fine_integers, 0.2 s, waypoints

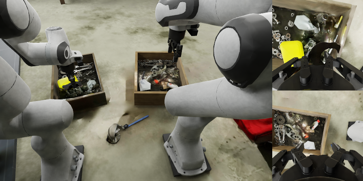R 336 -295 320, 1 1 -100, -100 1 -1, 85. L 392 259 152, 0 2 -100, -94 -34 -1, 42. Camera -356 -4 794, 70 -10 -71, -14 -99 0
33572,-29475,32027,-22019,22270,31,8494,39196,25902,15172,-25584,17949,96,4171

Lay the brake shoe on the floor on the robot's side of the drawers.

33570,-29475,32024,-22019,22270,32,8494,40926,26362,23323,-26283,15526,-28,156
